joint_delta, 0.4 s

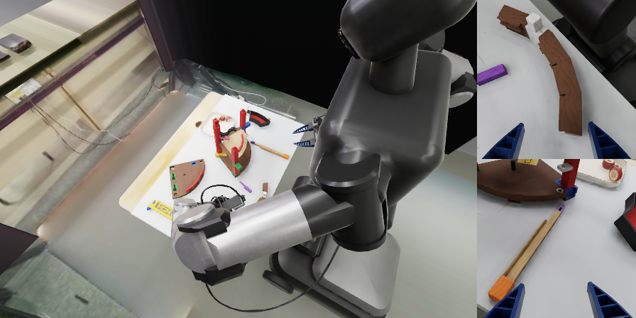R joints 50 -38 21 -110 -5 -19 -93, 155 -226 81, 81 33 -48, 44 -89 13, 52. L joints -63 58 -108 -70 -27 -56 54, 231 192 53, -40 -58 -71, -80 60 -4, 53. Camera 104 436 910, 24 -45 -86, -88 -47 0

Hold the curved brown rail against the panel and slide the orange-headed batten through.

R522673520576498452473499 L526501551506413477448501
